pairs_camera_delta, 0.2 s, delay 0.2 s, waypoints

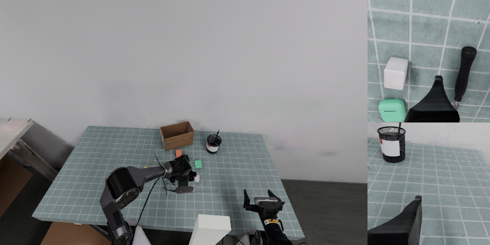R 336 320 747, 5 -46 89, 100 -3 -7, 100. L -13 298 861, -3 54 84, -100 4 -6, 65. Camera 896, 3 -69 -72

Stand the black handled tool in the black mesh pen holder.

R: position x=+0 y=+0 z=+0 | L: position x=-10 y=+21 z=+30 rotation rx=+0.3 ry=-0.2 rz=+0.1 grip=-24
